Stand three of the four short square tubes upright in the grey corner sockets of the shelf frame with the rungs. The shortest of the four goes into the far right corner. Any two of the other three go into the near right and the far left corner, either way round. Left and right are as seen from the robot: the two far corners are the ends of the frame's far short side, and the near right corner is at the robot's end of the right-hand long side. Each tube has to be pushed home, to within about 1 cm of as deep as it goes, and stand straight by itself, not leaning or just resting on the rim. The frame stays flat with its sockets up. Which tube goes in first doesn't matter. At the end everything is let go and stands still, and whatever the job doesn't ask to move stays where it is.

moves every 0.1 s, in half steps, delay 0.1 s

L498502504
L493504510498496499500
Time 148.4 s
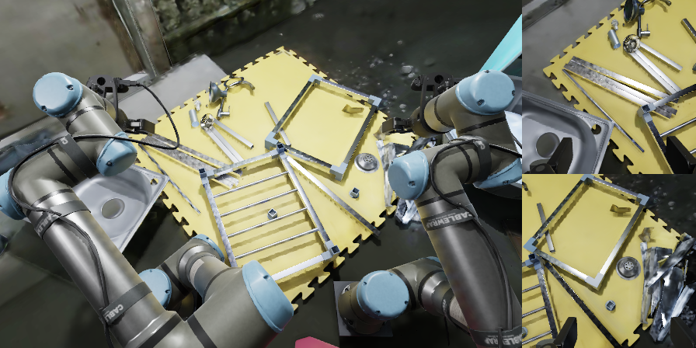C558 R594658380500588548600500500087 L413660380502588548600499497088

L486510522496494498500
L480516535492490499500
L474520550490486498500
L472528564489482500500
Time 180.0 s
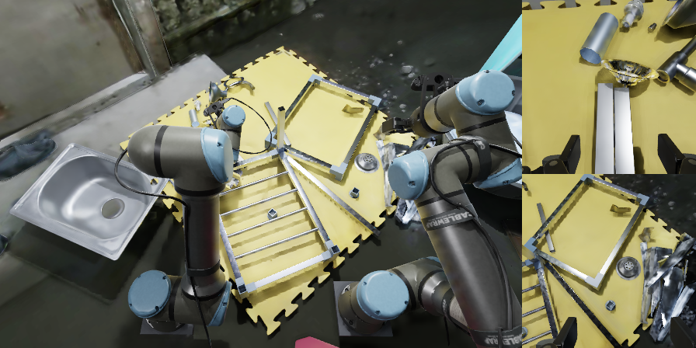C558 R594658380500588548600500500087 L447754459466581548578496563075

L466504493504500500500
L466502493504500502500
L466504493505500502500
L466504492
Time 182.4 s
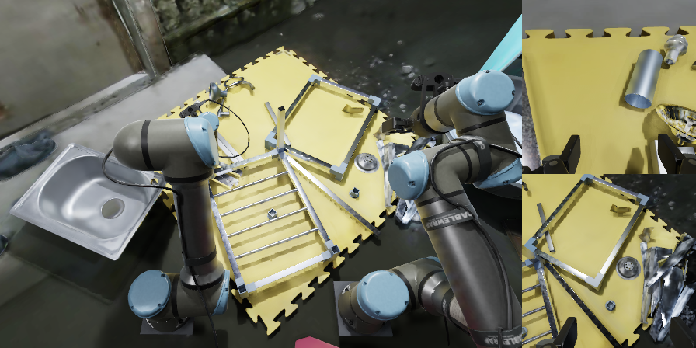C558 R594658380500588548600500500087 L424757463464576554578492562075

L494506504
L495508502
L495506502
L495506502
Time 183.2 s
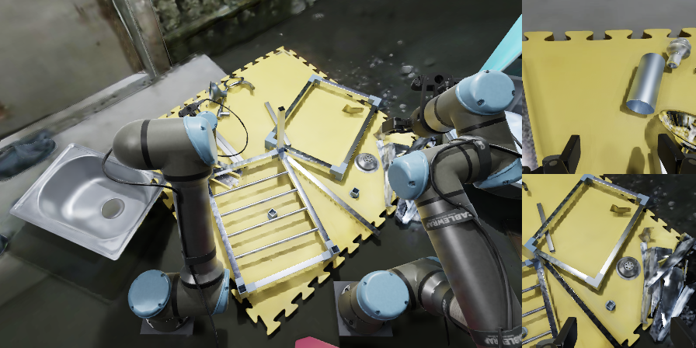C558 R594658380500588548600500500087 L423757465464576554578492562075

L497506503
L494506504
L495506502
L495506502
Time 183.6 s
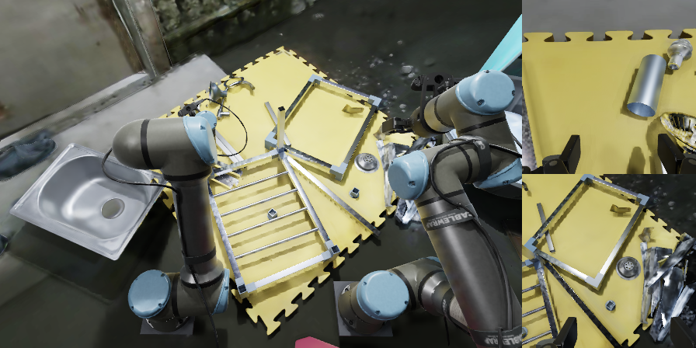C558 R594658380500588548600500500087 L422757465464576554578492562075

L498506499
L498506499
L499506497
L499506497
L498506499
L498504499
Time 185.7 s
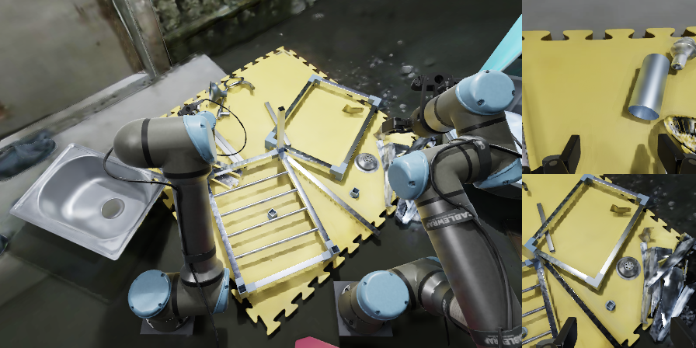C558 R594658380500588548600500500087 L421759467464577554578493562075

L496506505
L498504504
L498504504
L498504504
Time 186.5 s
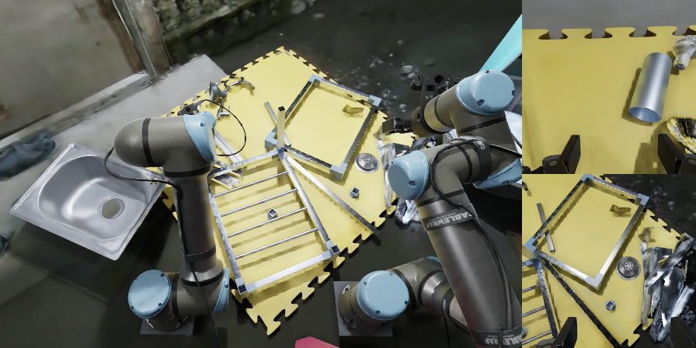C558 R594658380500588548600500500087 L421761468464577553578493562075

L501502503
L503502499
L503502497
L506502496
L506502496
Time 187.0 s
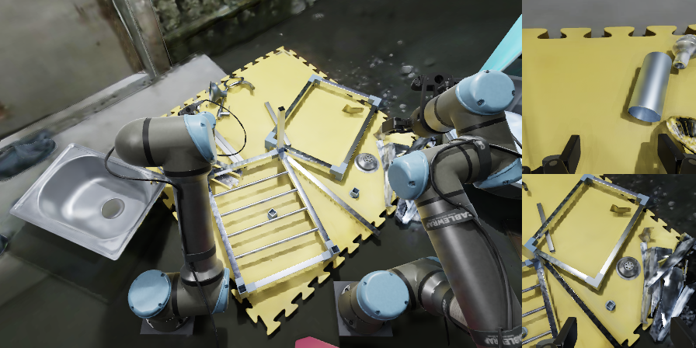C558 R594658380500588548600500500087 L421761468464577554578492562075

L505500498
L503500497
L503500497499500502500
L504498495
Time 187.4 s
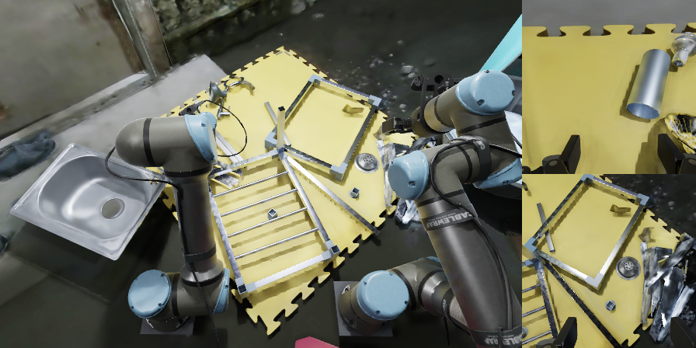C558 R594658380500588548600500500087 L422762467464577553578493562075

L504498495
L504498495499500502500
L504498495
L506498496
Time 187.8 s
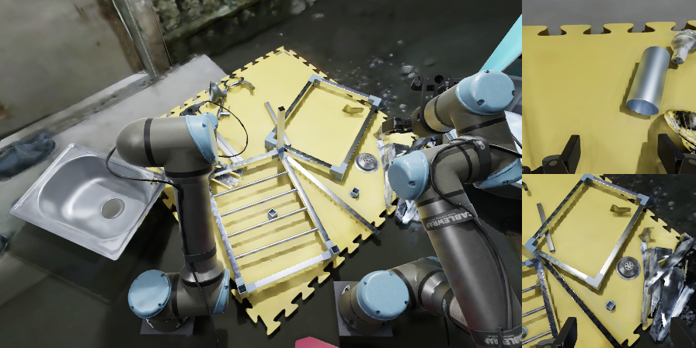C558 R594658380500588548600500500087 L423762467464577553578494562075

L503498497
L503498497499500502500
L503498497
L504498495
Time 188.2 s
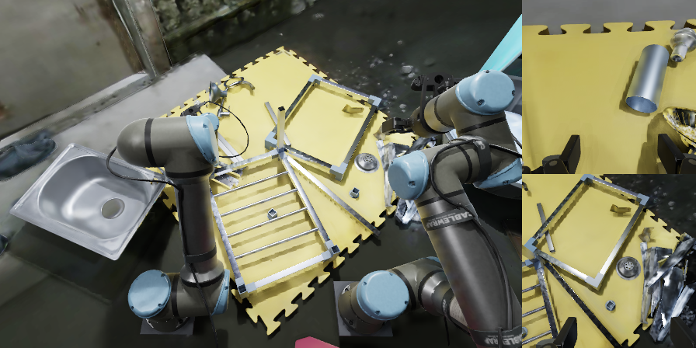C558 R594658380500588548600500500087 L423762466463577553578495563075

L506496496499500502500
L504496495
L506496496
L503496497499500502500
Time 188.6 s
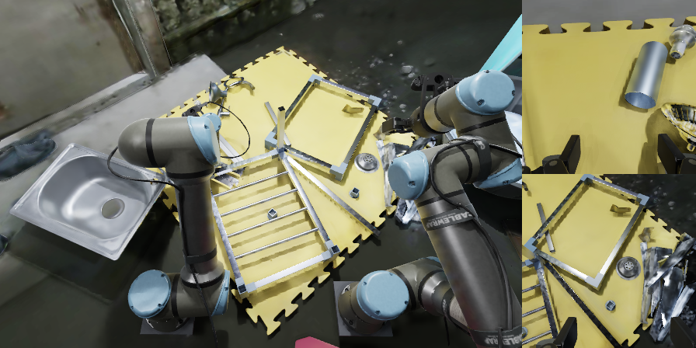C558 R594658380500588548600500500087 L424761465462577552578496563075

L503498497
L503498497
L503498497
L504498495499500502500
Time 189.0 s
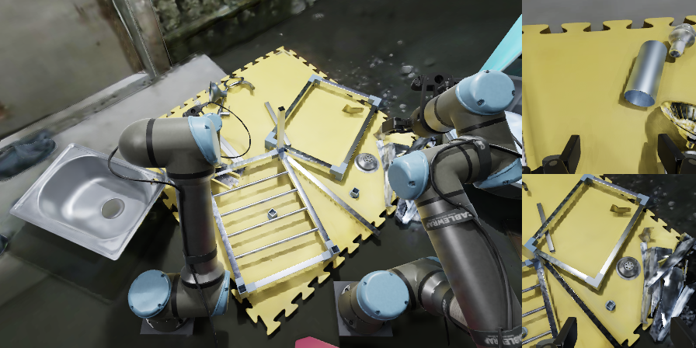C558 R594658380500588548600500500087 L425761465462577552578497563075

L504498495
L506496496
L506496496
L504498495497500501500
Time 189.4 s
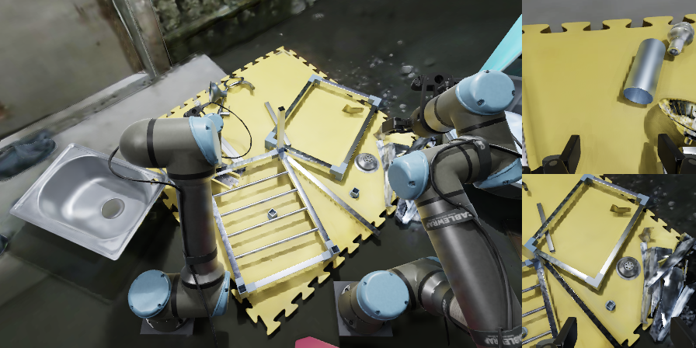C558 R594658380500588548600500500087 L425761464461576551578497563075

L504498495
L503498497
L504496500
L505498498499500502500
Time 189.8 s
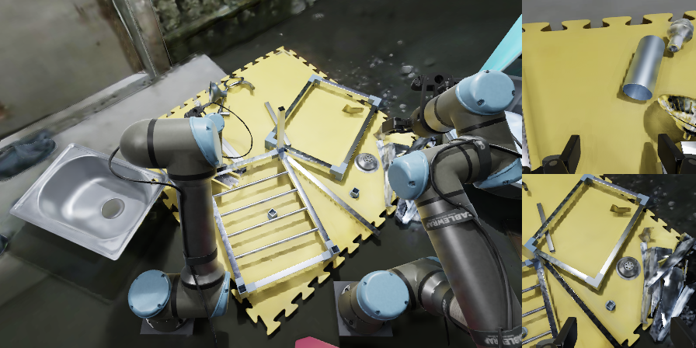C558 R594658380500588548600500500087 L426761464461577550578498563075

L507498499
L507496499
L504496502
L504496502
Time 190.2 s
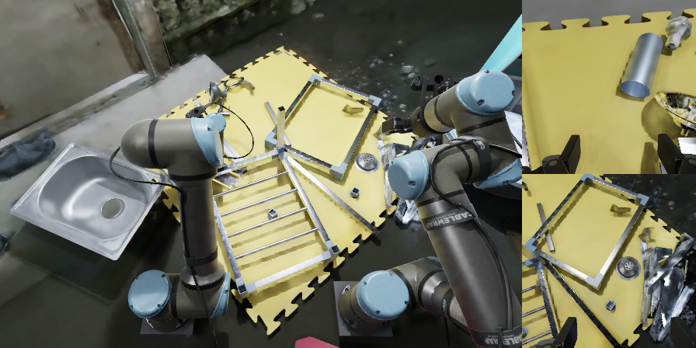C558 R594658380500588548600500500087 L427761463460577550578499563075

L503498503
L504498506
L502498505
L503500503
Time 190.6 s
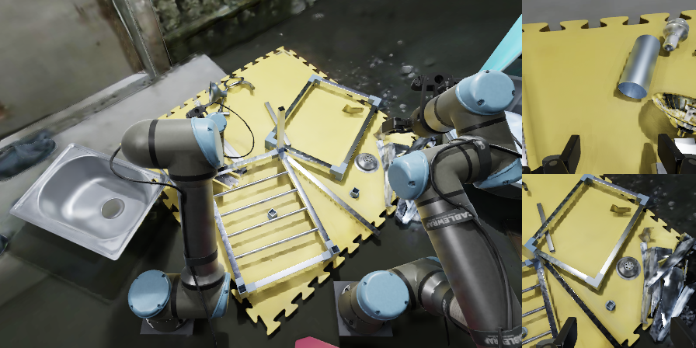C558 R594658380500588548600500500087 L428761464460577550578499563075

L503502503
L505502504
L505502504
L505502504
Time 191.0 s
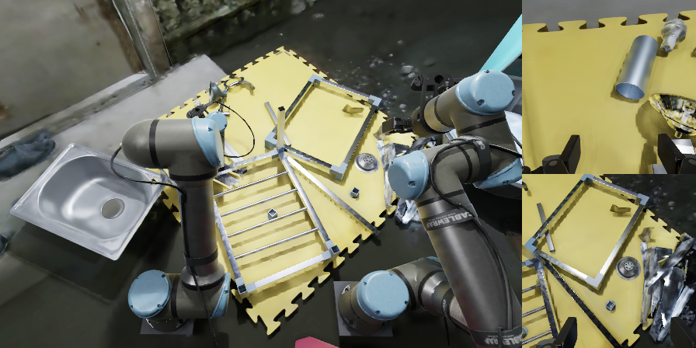C558 R594658380500588548600500500087 L428761465460577550578499563075

L505500504
L505502504
L505500504
L505502504
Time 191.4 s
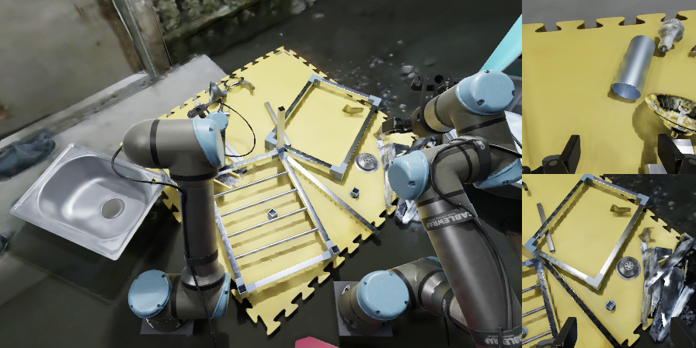C558 R594658380500588548600500500087 L429761465460577550578499563075

L505500504
L504502502
L504500502
L505502502
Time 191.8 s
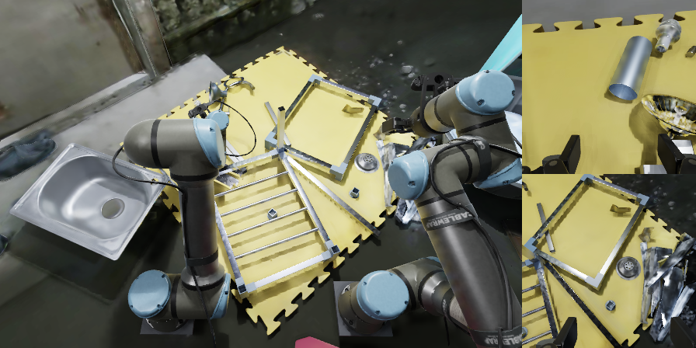C558 R594658380500588548600500500087 L429761466460577550578499563075

L505502502
L505502502
L505502502
L505502502
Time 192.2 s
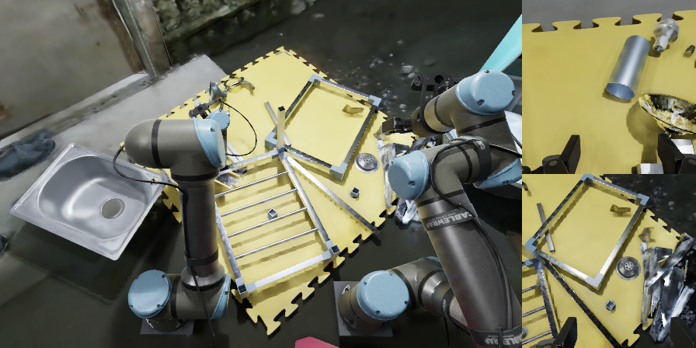C558 R594658380500588548600500500087 L430761466460577550578499563075

L505502502
L505502502
L505500502
L506500501
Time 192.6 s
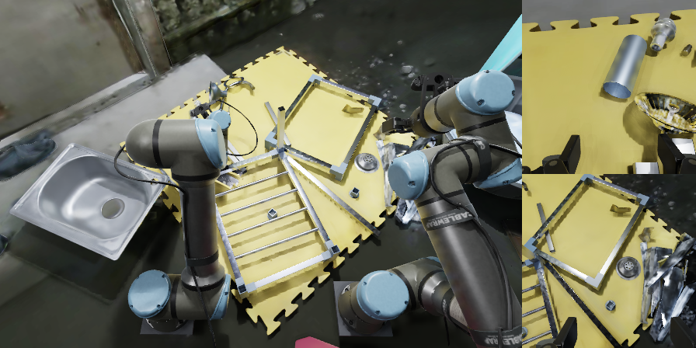C558 R594658380500588548600500500087 L431761467460577550578499563075

L506500501
L506500501
L505500502
L506502501
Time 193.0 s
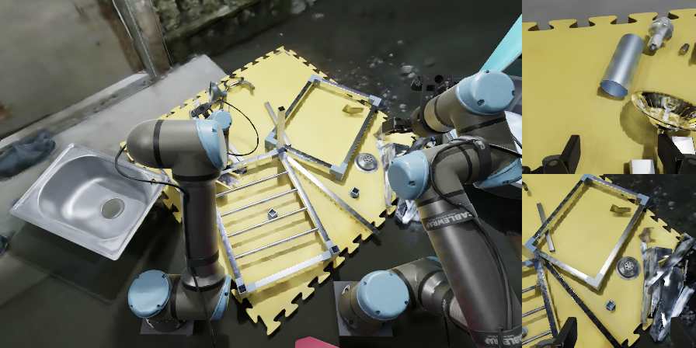C558 R594658380500588548600500500087 L432761467460577550578499563075

L506502501
L504502500
L504502500
L506502501
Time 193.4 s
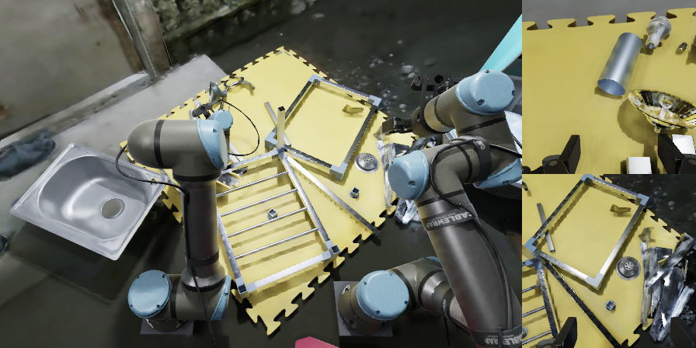C558 R594658380500588548600500500087 L433761467460577550578499563075

L506502501
L505500502
L505500502
L506500501
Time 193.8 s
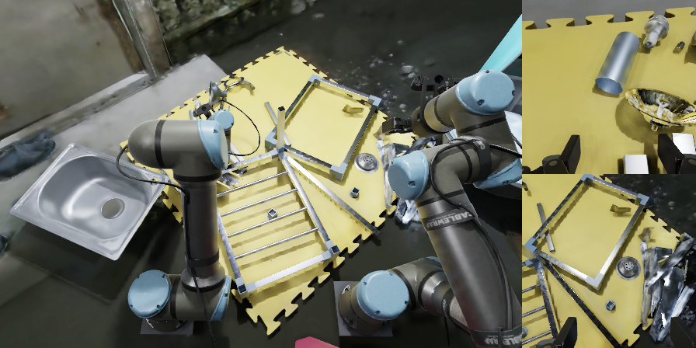C558 R594658380500588548600500500087 L434761467460577550578499563075

L506502501
L506502501
L506502501
L506502501
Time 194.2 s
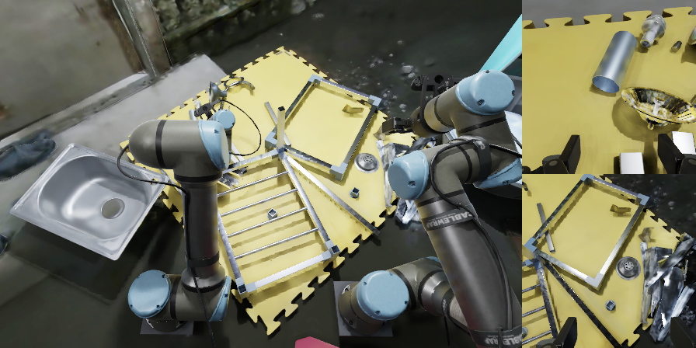C558 R594658380500588548600500500087 L435761467460577550578499563075

L506502501
L506502501
L506502501
L505502502
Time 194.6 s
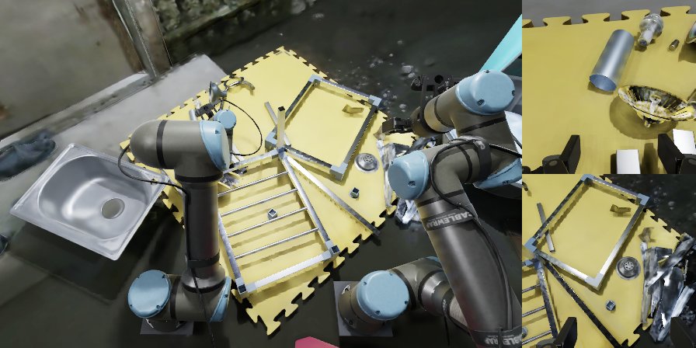C558 R594658380500588548600500500087 L436761467460577550578499563075

L505500502
L504500502
L504500500
L506500501
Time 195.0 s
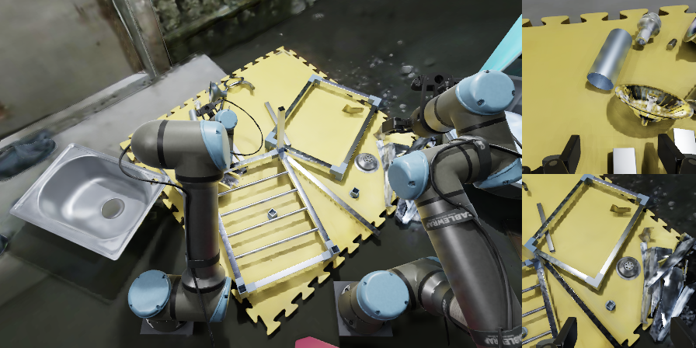C558 R594658380500588548600500500087 L437761467460577550578499563075

L506500501
L506500501
L506502501
L506502501
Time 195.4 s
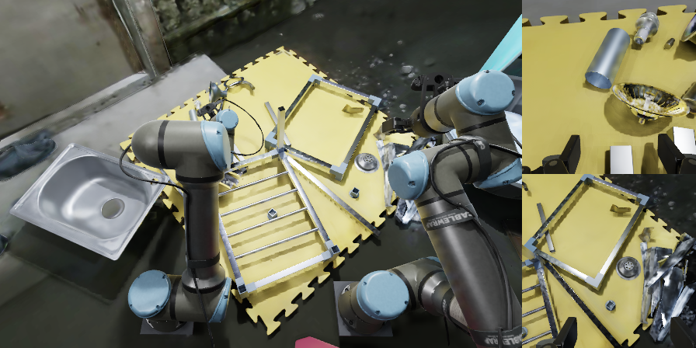C558 R594658380500588548600500500087 L438761467460577550578499563075

L505502502
L505502502
L506502501
L506502501
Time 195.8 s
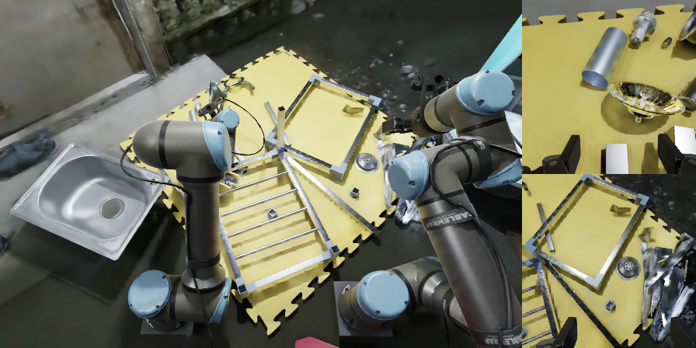C558 R594658380500588548600500500087 L439761468460577550578499563075

L506500501
L506502501
L506502501
L506500501
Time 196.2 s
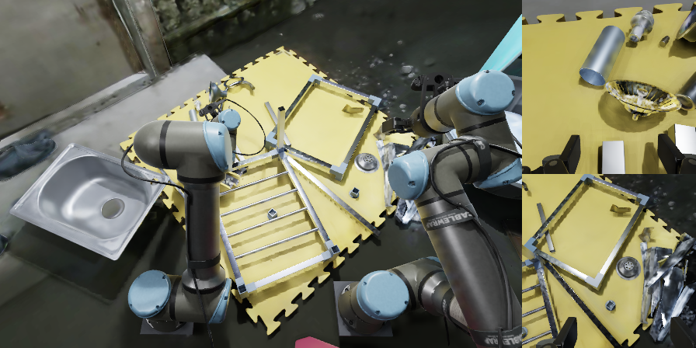C558 R594658380500588548600500500087 L440761468460577550578499563075

L506500501
L506500501
L505500502
L505502502
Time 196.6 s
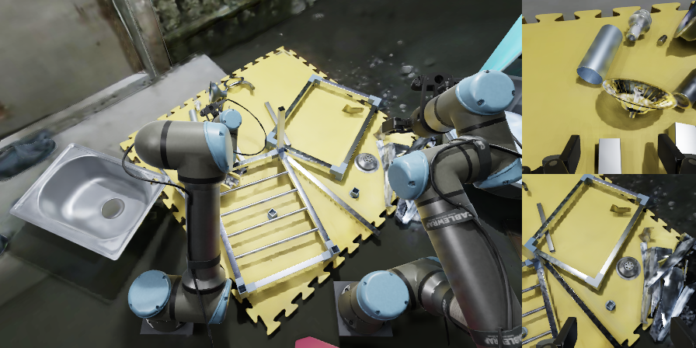C558 R594658380500588548600500500087 L441761468460577550578499563075

L505502502
L506502501
L506500501
L506502501
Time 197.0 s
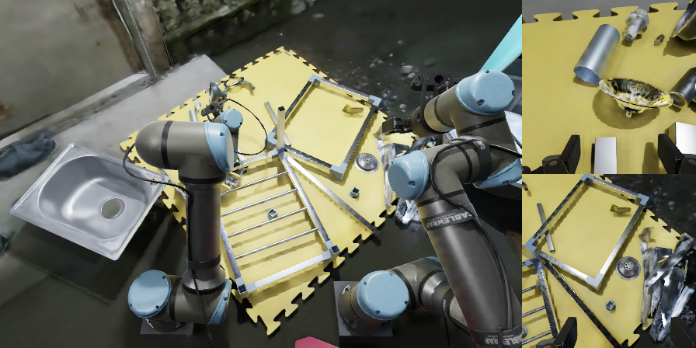C558 R594658380500588548600500500087 L442761468460577550578499563075

L506502501
L504502500
hold
hold
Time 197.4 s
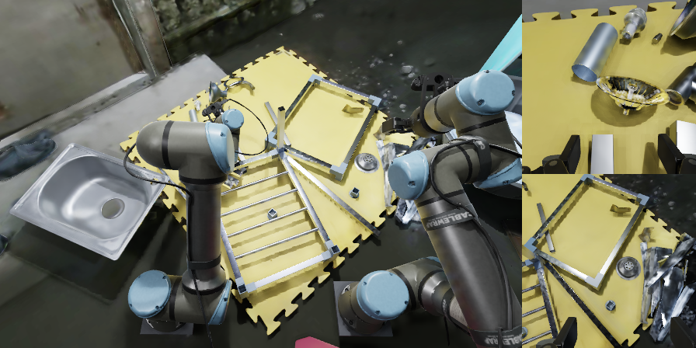C558 R594658380500588548600500500087 L443761468460577550578499563075

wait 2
L502500490
L502500477
L501500472
L506496472501500503487
L508496473501500503487
L512494468500500500488
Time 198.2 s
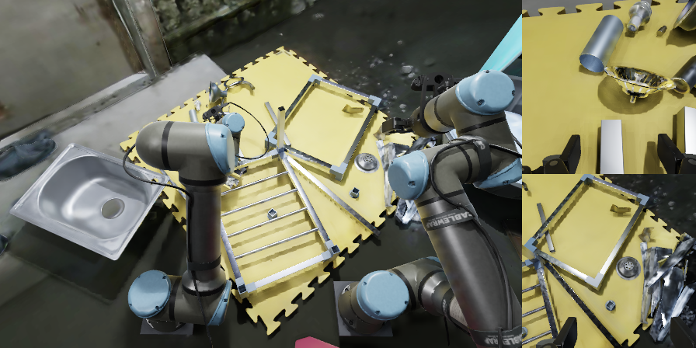C558 R594658380500588548600500500087 L444762462460577550578500563063

L508494477
L512496477501500498487
L515498476500500500487
L519496471502500501488
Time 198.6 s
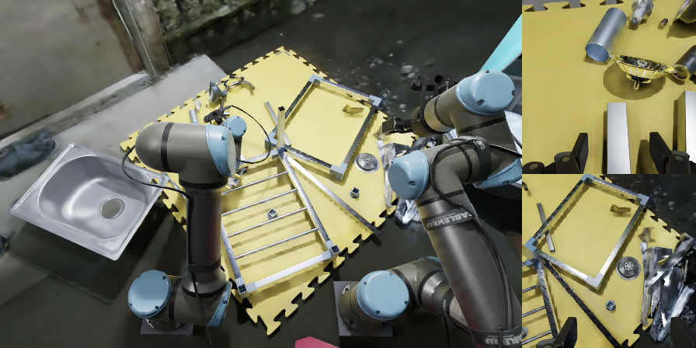C558 R594658380500588548600500500087 L445761459460577550578500563056

L514496478
L513496480500502500493
L513496480500502500493
L516496479500502500494
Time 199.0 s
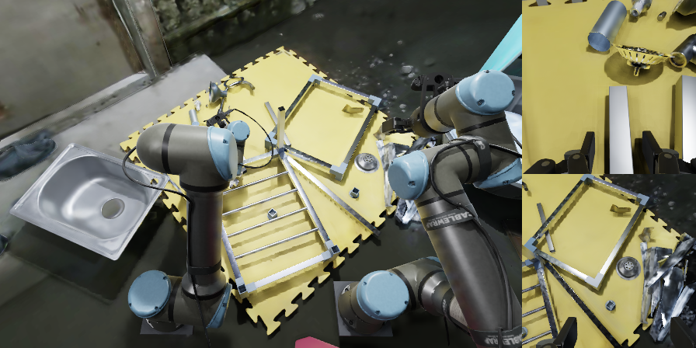C558 R594658380500588548600500500087 L448761454460577550578500562046

L515498481
L513496486
L511496485
L510496487
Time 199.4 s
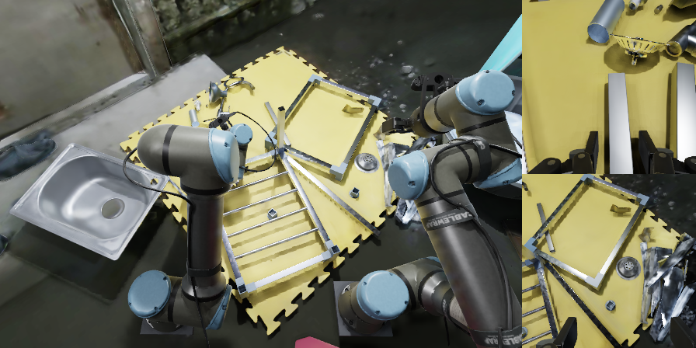C558 R594658380500588548600500500087 L451761451460577550579500562042

L508496486
L509496489
L507496490
L509496491
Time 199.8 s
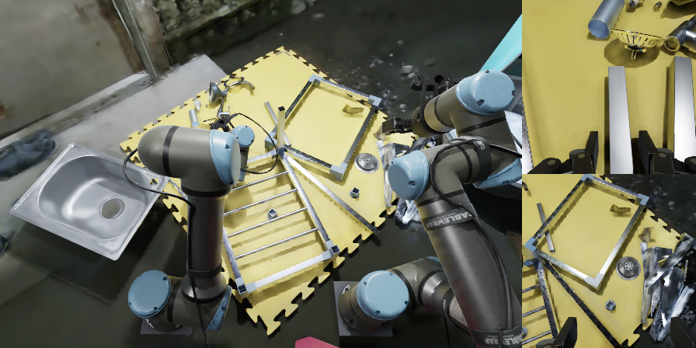C558 R594658380500588548600500500087 L452761449460577550579500562042

L506496492
L506496492
L503498493
L504498495
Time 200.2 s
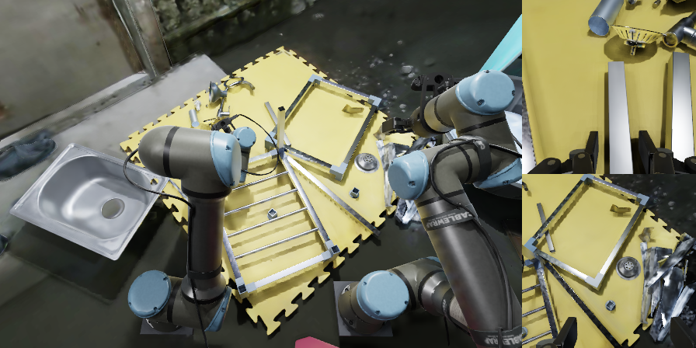C558 R594658380500588548600500500087 L454761448460577550579500562042

L504498495
L504496495
L502496495
L502496495
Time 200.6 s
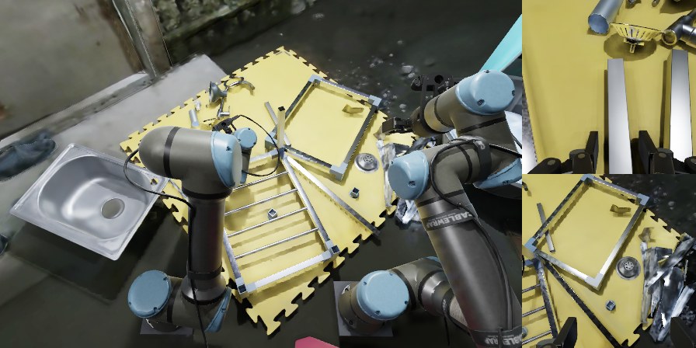C558 R594658380500588548600500500087 L454761447460577550579500562042

L502498495
L504498495
L504498495
L502496495
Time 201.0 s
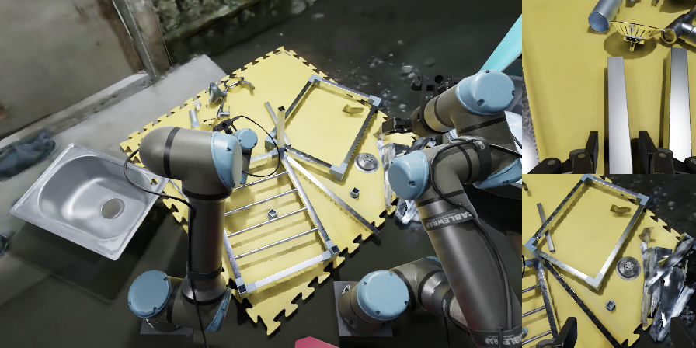C558 R594658380500588548600500500087 L455761446460577550579500562042

L502496495
L502496495
L504498495
L502498495
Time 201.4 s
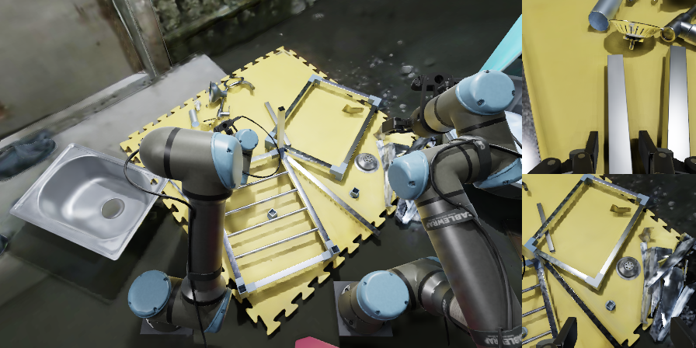C558 R594658380500588548600500500087 L455761445460577550579500562042

L502498496
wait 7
L499500502
L501502503
L501504503500498500500
L501504503
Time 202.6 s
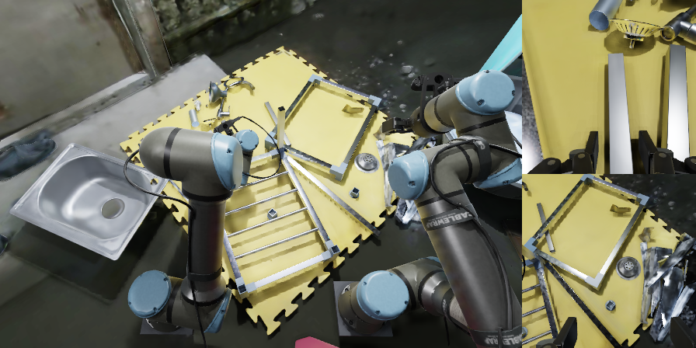C558 R594658380500588548600500500087 L456761445460576551578500562042

L500508500
L500508500
L500508500
L500504500500500500460
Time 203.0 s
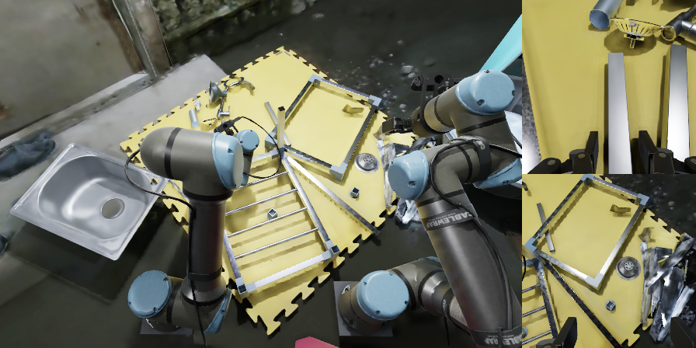C558 R594658380500588548600500500087 L456761445460576550578500563042

L500504500500500500460
L500504500500500500460
L500504500498500499476
L500504500498500499480
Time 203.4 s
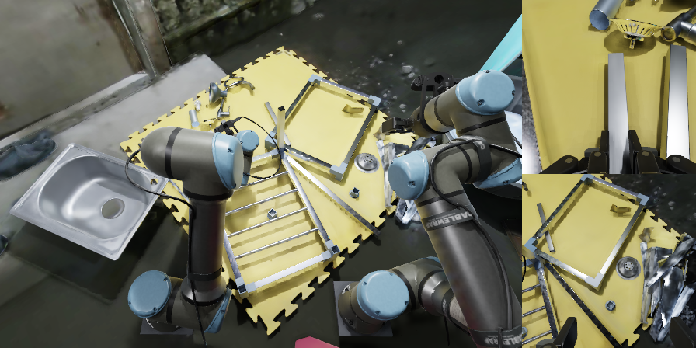C558 R594658380500588548600500500087 L456761445460576551578499563021

L500504500498500499480
L500504500500500500480
L500504500
L500504500
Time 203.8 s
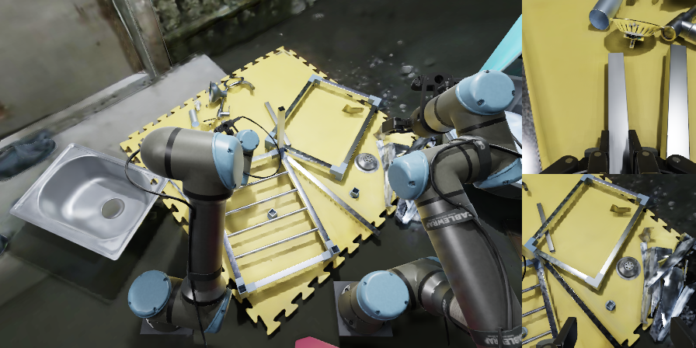C558 R594658380500588548600500500087 L456761445460576551578499563021

L501504498
L501504498
L501504498
L501504498
L501504498
L501504498
L501504498
L501504498
L501504498
L501504498
L491498500498496499490
L482494501498492499490
L473492508498488499490
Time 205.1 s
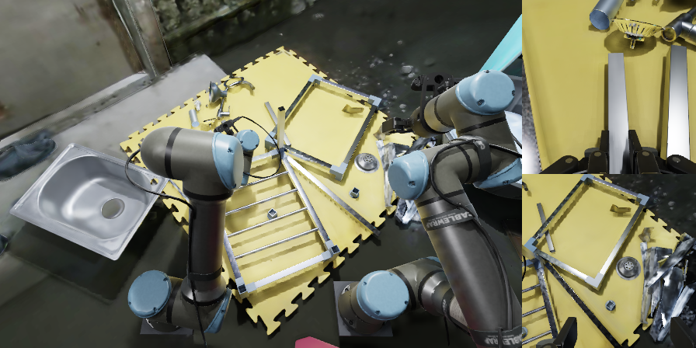C558 R594658380500588548600500500087 L455761445459577549577500564021

L470492513500488500490
L469492517502488501490
L469492515502490501490
L470494517500492500490
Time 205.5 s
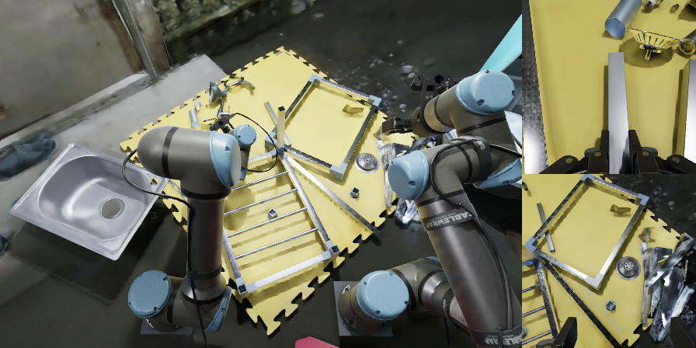C558 R594658380500588548600500500087 L449760447455577546572500570021

L474494519
L482474516500496500490
L489454510
L495418506500494491490
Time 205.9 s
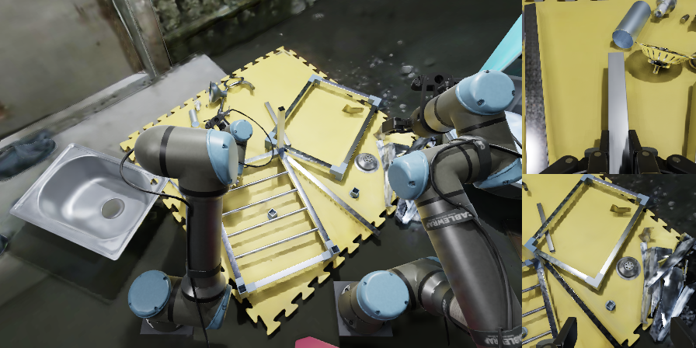C558 R594658380500588548600500500087 L446757450454577544570500572021

L498396504497490481490
L499380502497486472490
L499378502496486470490
L499376502495484467490
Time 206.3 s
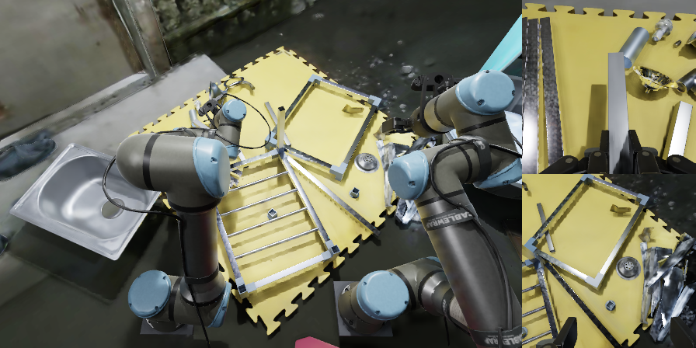C558 R594658380500588548600500500087 L446740450461583540565494576021

L501372503495484467490
L502370501495484467490
L500370500495484467490
L499416502496490479490
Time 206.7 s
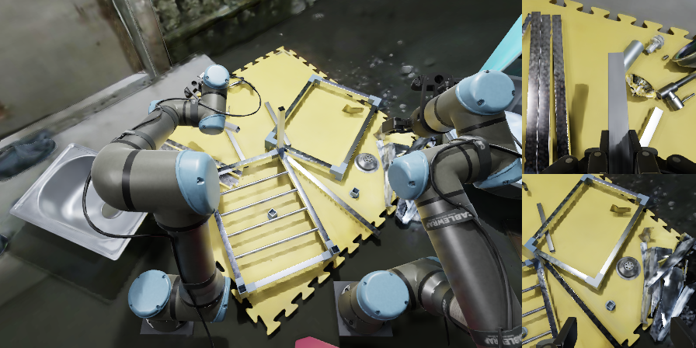C558 R594658380500588548600500500087 L446715450478592533553484583021

L499462502500496491490
hold
hold
hold
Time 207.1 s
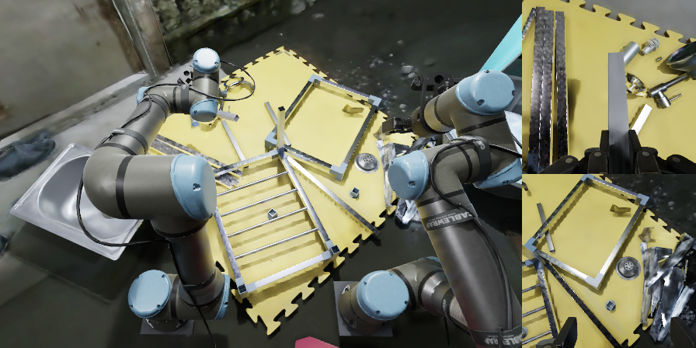C558 R594658380500588548600500500087 L446710450481593532551482584021

hold
L496500494499498497490
L489506471498492486490
L479512438493482471490
L476516406491474457490
L483514385489466445490
